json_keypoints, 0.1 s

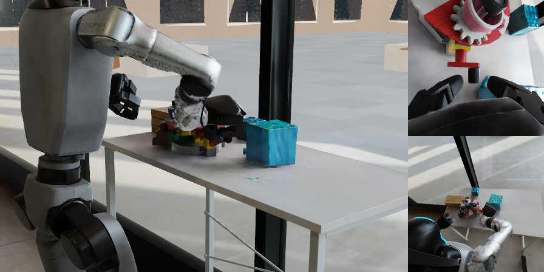R 354 -95 68, 54 39 -75, 84 -20 50, 33, tips -26 59 125, -26 98 118, -53 38 50. L 259 144 90, 64 -20 -74, 12 -93 36, 0, tips 18 81 117, 19 85 120, 50 39 48. Camera -589 -1060 372, 65 72 -22, 74 -67 1
{"right": {"points": [289.5, -141.4, 157.6, 332.2, -89.4, 54.8, 376.4, -100.1, 81.3], "thumb": [-25.8, 58.9, 125.3], "index": [-26.1, 98.2, 118.4], "middle": [-53.4, 37.5, 50.2]}, "left": {"points": [182.2, 168.3, 178.9, 260.5, 134.5, 93.9, 258.2, 153.0, 86.7], "thumb": [18.4, 81.5, 117.0], "index": [19.1, 84.7, 119.6], "middle": [49.7, 39.1, 47.8]}}

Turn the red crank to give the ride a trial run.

{"right": {"points": [292.3, -141.2, 148.9, 335.4, -89.9, 46.4, 377.1, -100.0, 70.7], "thumb": [-26.0, 58.0, 125.4], "index": [-26.2, 98.5, 118.4], "middle": [-53.4, 37.6, 50.0]}, "left": {"points": [182.2, 168.5, 178.8, 260.5, 134.6, 93.9, 258.2, 153.1, 86.7], "thumb": [18.4, 81.5, 116.9]}}
